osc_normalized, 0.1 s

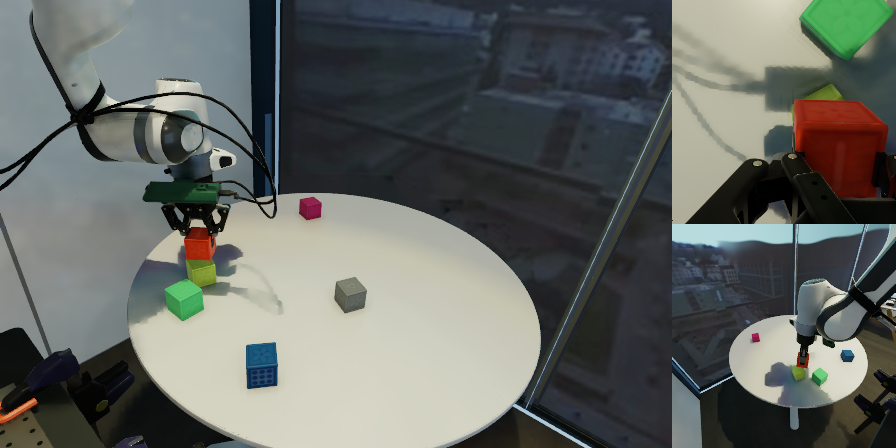R 521 215 117, 2 1 -100, -67 74 -1, 45. Camera 123 -460 578, 70 54 -47, 64 -77 8

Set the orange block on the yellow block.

[0.005, 0.016, -0.008, 0.000, 0.000, 0.000, 0.89]
